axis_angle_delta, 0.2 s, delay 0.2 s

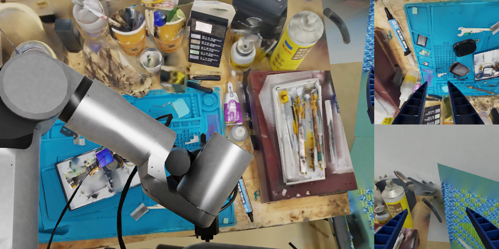R 439 -325 247, 94 25 -24, 26 -97 3, 102. L 253 7 114, 17 3 -99, -18 98 0, 35. Camera 159 28 1027, 19 2 -98, 9 -100 0

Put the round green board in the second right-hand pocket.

left position: 0.2 0.1 0.1; rotation: 0.41 -0.78 -0.47 0.6; gripper: 3.5
